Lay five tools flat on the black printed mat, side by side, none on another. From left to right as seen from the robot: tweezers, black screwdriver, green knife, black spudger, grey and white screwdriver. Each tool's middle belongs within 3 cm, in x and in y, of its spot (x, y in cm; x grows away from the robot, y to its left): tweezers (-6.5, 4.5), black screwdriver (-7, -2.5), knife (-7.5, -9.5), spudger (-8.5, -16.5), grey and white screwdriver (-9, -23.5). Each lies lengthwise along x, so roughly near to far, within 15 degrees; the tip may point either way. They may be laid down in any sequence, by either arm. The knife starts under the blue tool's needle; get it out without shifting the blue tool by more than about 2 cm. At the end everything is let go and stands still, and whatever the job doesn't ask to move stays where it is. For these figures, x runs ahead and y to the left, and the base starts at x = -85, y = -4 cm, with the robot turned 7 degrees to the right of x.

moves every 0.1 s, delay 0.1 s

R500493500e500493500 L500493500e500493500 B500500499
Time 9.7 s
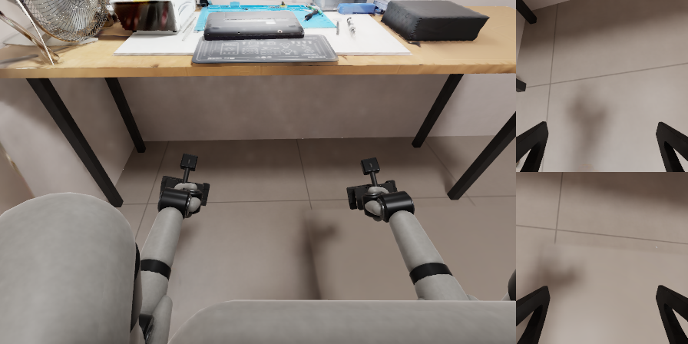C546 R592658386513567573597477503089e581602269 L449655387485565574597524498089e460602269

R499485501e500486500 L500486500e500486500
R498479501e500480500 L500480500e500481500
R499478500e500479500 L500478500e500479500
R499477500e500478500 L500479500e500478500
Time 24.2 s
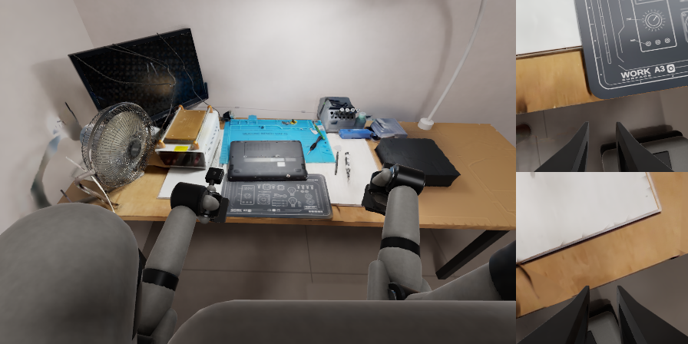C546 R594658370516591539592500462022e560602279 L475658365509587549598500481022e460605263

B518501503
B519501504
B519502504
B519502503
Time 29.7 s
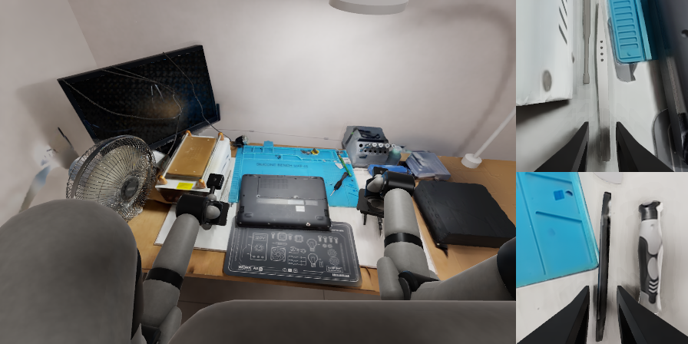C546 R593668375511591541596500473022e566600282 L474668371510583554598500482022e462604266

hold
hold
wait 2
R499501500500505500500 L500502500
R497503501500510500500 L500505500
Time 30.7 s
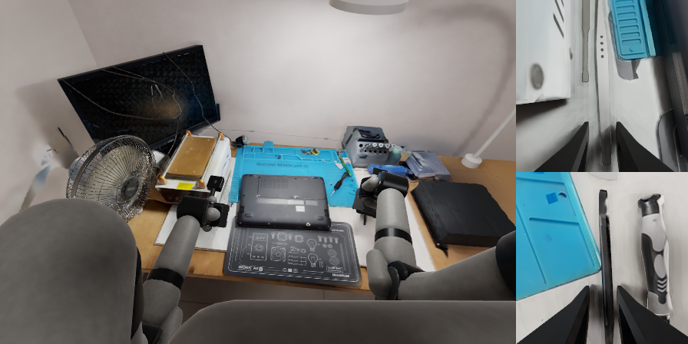C546 R592670376515591539593500464022e561598285 L474670371510584554598500481022e462604267

R500502499e491497503 L500501500
R494502501 L500501500
R493501503 L500501500
R500500500500500500500
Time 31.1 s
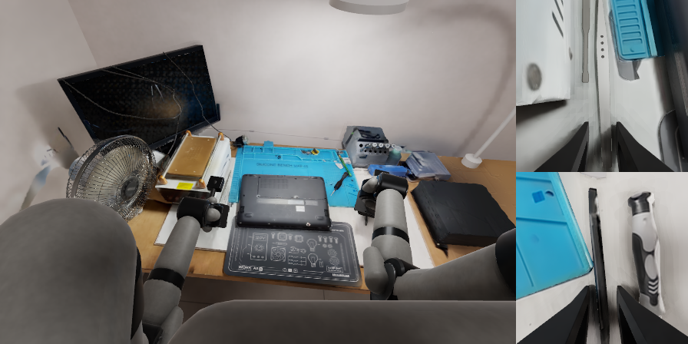C546 R594671375517591538593499463022e560597286 L474671372510583554598500481022e462604267

R500500500
hold
R498500499
R498500499
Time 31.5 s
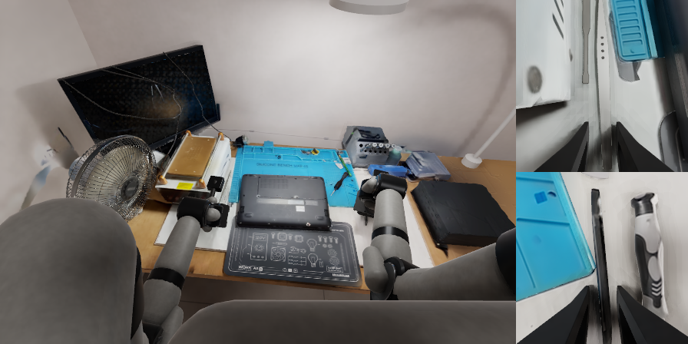C546 R594671376517591539593499463022e560597286 L474671372510583554598500481022e462604267

hold
R498500500
hold
R498501500
R496502500
R500500500
R500500500
hold
R499500498
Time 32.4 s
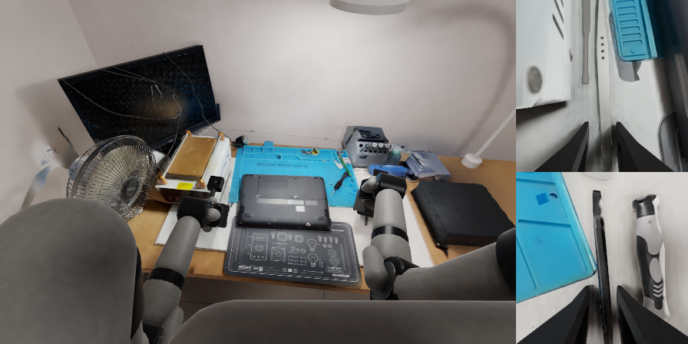C546 R594671376517591539593499463022e560597286 L474671372510583554598500481022e462604267

hold
R500499499500500500478 L500500499500500500479
R500500499500500500478 L500500499500500500479
R499500499500500500492 L499500499500500500492
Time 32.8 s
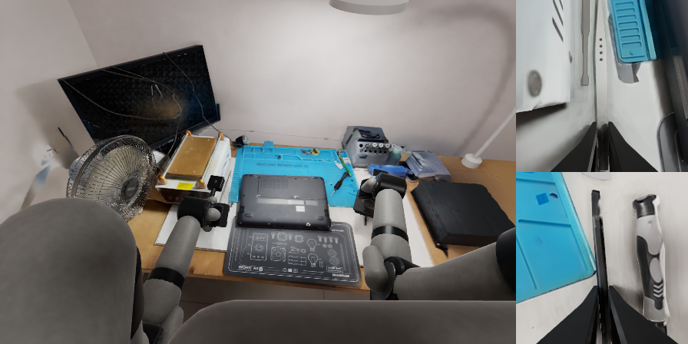C546 R594671376517590539593499463004e560597286 L474671372510583555598500481006e462604267

L499499500500500500495
L499499500500500500495
L499499500500500500495
hold
R500501498
hold
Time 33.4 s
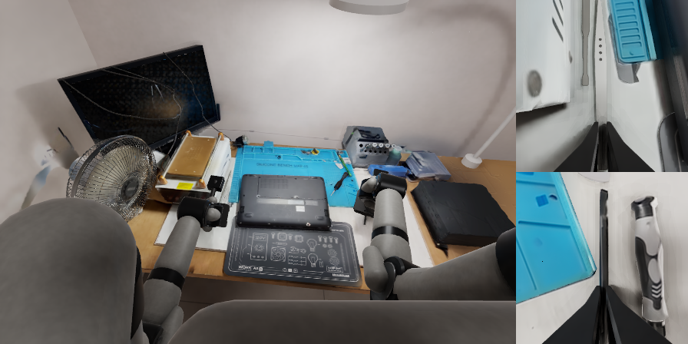C546 R594671376517590539593499463004e560597286 L474671372510583555598500481006e462604267

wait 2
R500493499 L500492500
R500485499 L500486500
R493471493 L502468497
R485457490 L503456492
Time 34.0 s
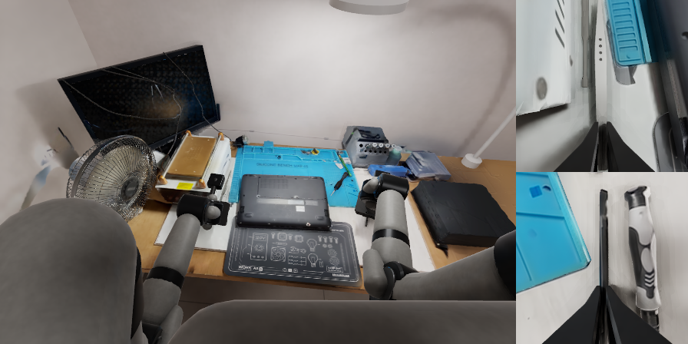C546 R594667373517591538593498463004e559600281 L475665371512583554598499480006e462605265

R471465475501491499496 L508458475500497500495
R462480458499484498496 L513467457500495499495
R461497444497482498496e507523438 L523486441499495496495
R465502443498484497496 L525497437498494496495
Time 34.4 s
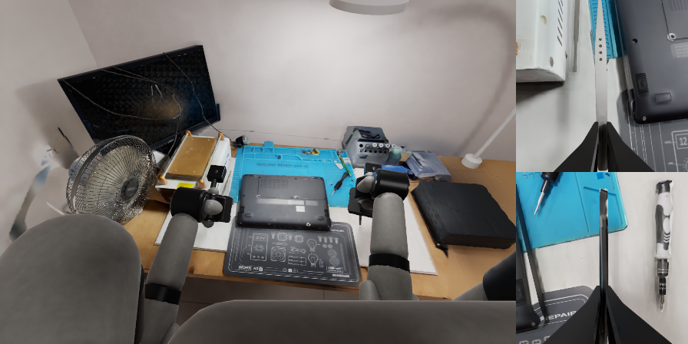C546 R578656360511590542598497481004e558608265 L481651358511582556599497484006e465608252

R460502447499483497496 L526503437498493496495
R458502450499481497496 L528503438499493495495
R460508454499485498496 L523515444499495496495e529496442
R461513458499489498496 L518524452499496498495e524491448
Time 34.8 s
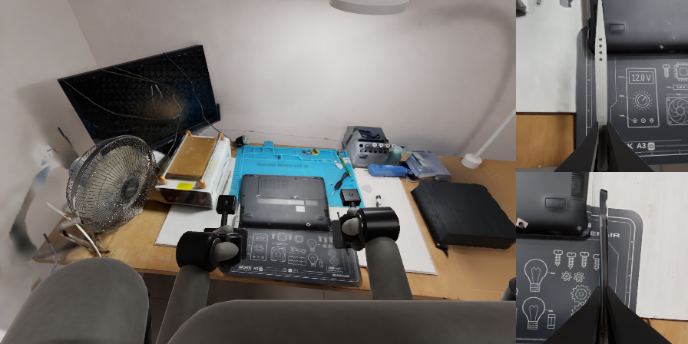C546 R560658339503591542600495505004e561611244 L491654334511582555599492492006e473610231

R470519476500495498496 L511530472499498498495
R479522492 L504531490
R493513502e495499500 L497517501e503499500
R493505504 L498508501
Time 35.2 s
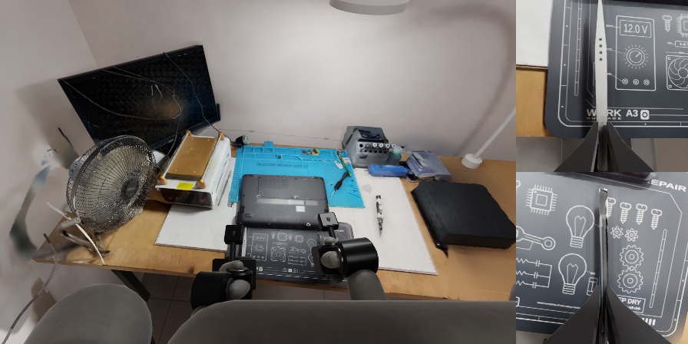C546 R551667331503591541599493509004e559611235 L495666325512583554599490493006e478609221

R498500505e502499503 L499500502e504499500
R497504504 L498505501
R499504506 L498506502
R500506505 L498507500
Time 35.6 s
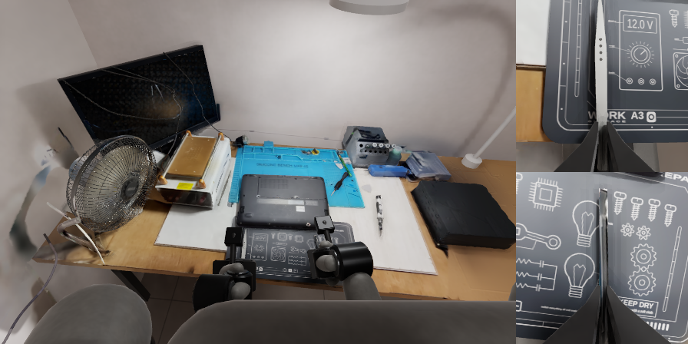C546 R550670331503591541599493510004e559611235 L495669326513583554599489493006e479609221

R500500506 L499501502
R501498505 L498498502
R501498504 L498497502
R502498504 L498497502
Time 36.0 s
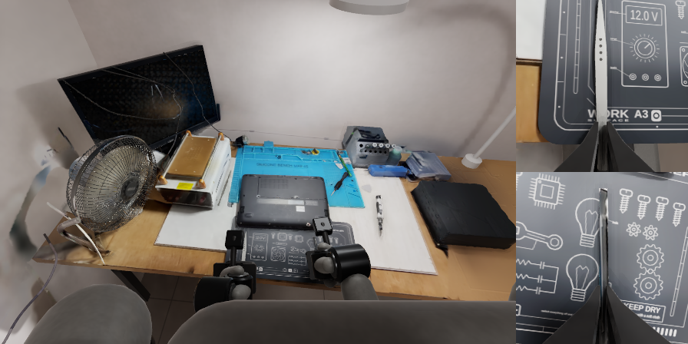C546 R549671332503591542599493510004e558611235 L495670326513583554599489493006e479609221

R502498504 L498497502
R501498503 L498497502
R501498502 L498497502
R501498501 L499497501
R500498501 L500498501
R500498501 L500498501
R500498501
R500498501
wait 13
R500498500500500500535 L500499500500500500515
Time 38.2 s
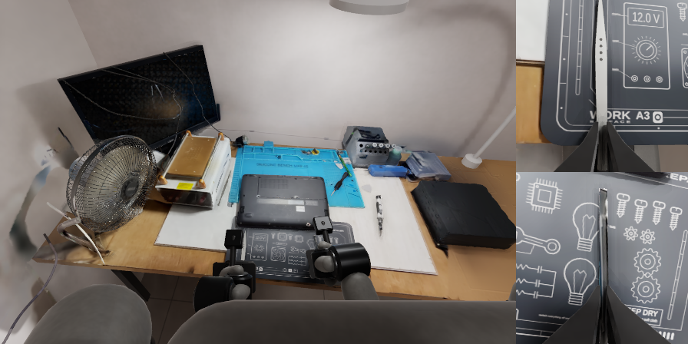C546 R550670332503591542599492510004e559611236 L495670326512583555599489494006e479609222

R500499500500500500535 L500499500500500500515
R500499500500500500525 L500499500500500500512
R500499500500500500506
hold
